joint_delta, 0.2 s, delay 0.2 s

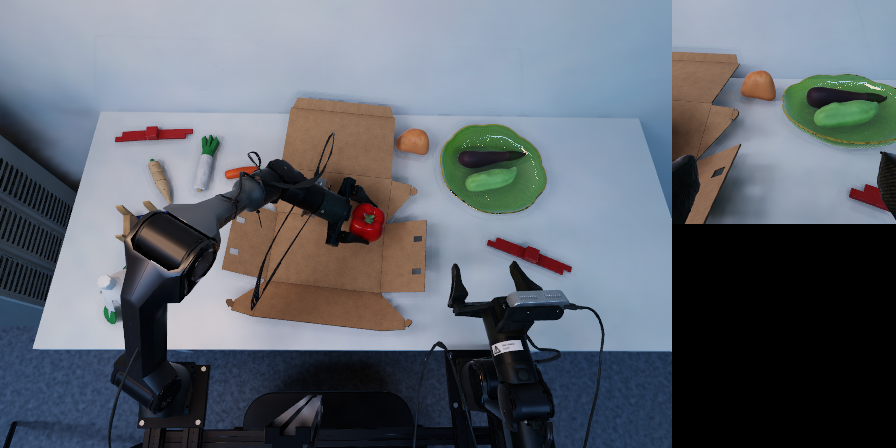R joints 2 -2 1 -5 17 5, 181 -288 166, 97 4 -25, 4 -100 0, 100. L joints -30 122 -78 -72 52 -50, 306 -84 79, -13 -79 -59, -95 27 -15, 70. Camera -2 -2 863, 36 -2 -93, -1 -100 2

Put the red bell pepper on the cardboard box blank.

L499532491501498500460
